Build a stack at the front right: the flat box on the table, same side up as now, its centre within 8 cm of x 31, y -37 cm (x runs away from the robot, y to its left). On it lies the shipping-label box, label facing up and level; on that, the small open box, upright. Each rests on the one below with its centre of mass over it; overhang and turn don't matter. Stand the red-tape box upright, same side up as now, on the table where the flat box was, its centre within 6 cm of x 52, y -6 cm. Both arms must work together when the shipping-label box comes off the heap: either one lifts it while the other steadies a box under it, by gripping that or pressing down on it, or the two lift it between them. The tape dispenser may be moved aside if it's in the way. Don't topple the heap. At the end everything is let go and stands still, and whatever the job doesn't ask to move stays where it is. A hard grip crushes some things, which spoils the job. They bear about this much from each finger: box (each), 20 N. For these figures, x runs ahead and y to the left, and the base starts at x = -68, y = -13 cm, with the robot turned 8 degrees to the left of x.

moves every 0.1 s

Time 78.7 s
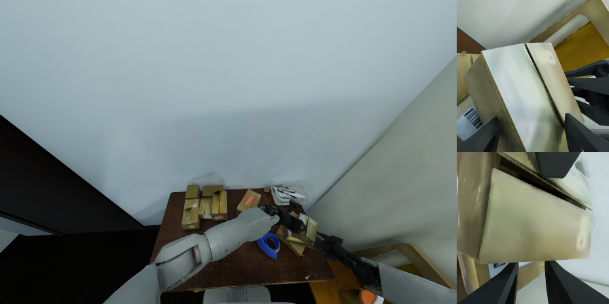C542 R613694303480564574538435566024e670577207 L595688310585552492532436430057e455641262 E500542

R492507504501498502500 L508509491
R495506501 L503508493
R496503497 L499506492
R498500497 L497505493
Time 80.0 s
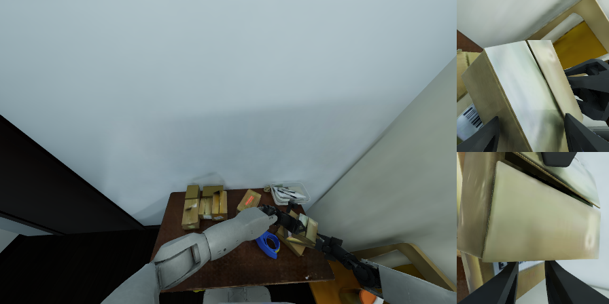C542 R612695302476563574539436566024e670578206 L594688309587549489528434430057e454641262 E500542

R505499501 L496505502
R504500501 L497504502
R503500502 L498502502
R502500501
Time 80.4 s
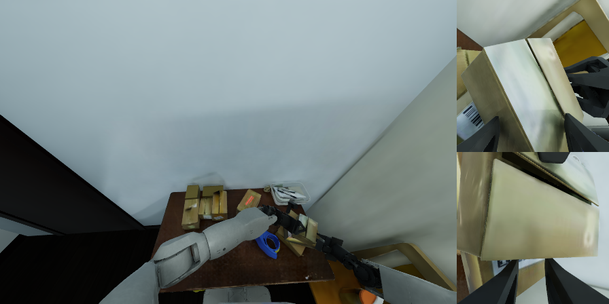C542 R613695302476563574539436566024e670578206 L594688309587549489528434430057e453640263 E500542

hold
hold
R504499499 L497497503
R507498497 L495493504
R509491495 L491490505
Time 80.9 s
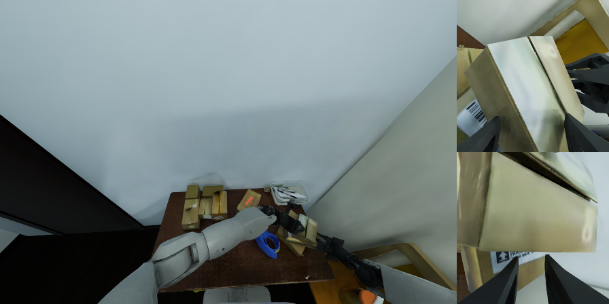C542 R614694301477563574538436567024e671575207 L592688309586550489529435430057e452640263 E500542

R509484494 L489487507
R508475494500500500518 L490477506500500499509
R507469494500499500518 L493469504500500499509
R508466491500499499534 L493459500500500498518
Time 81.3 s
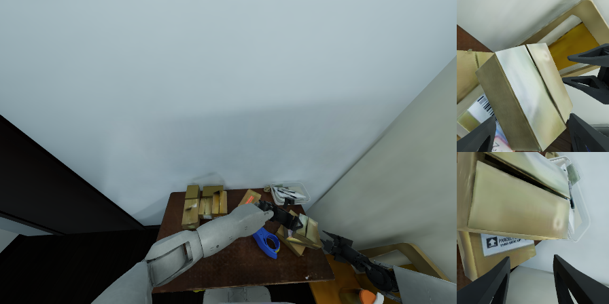C542 R617685299477563574538436566045e673563211 L588680311586550490530435430067e447639264 E500542

R508475492500499499525 L496472498500500498513
R508475489499499499514 L495469496500501499507e486492509
R505480492 L496483497e488491512
R506475486499500500517 L494474495499501499509
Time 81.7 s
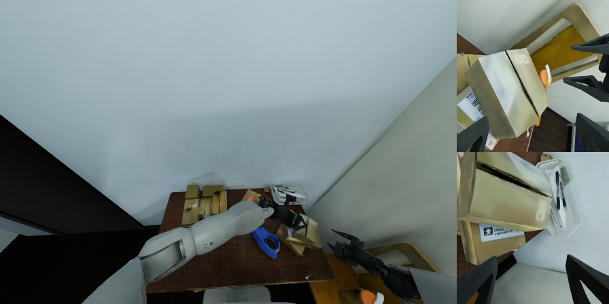C542 R620675295477563574538436567067e674548217 L586670310586551489530435431078e443637266 E500542

R508470487500500500518 L492467500501500499509
R506478488500499500511 L496474496500500498506
R507481492500499499511 L497481493500501499506e488490511
R506482491500500500510 L496485495499500500505e487488514
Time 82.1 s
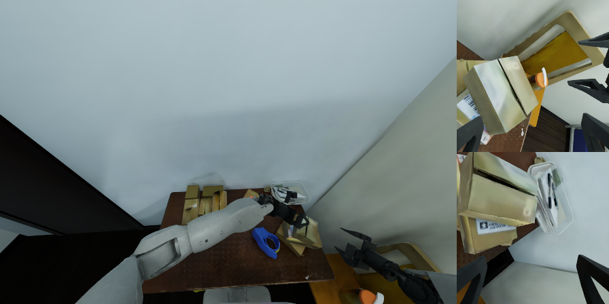C542 R622667291476563574537436567086e673536221 L584662308586550489529434431088e439635268 E500542

R504488492500500500506 L496486497
R502493500 L498488506
R499498502 L501496501
L502499498
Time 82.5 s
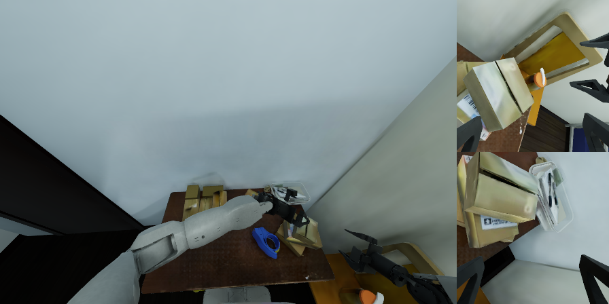C542 R623665289476564573537436568089e673531223 L583658309586550490529435430089e437633271 E500542

L502500497
hold
hold
hold
